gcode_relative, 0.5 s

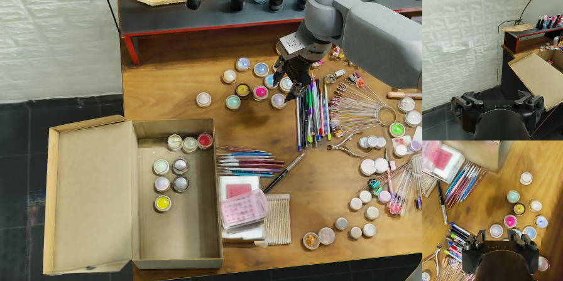R 564 -195 67, -8 23 -97, 95 32 -1, 48. L 296 595 266, 72 -37 -59, -46 -89 -1, 102. Camera 94 63 1201, 32 -6 -95, -18 -98 0

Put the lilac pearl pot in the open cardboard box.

T1 G91 G1 X2.3 Y-2.9 Z-14.2 A0.0 B0.0 C-0.6 S48.4
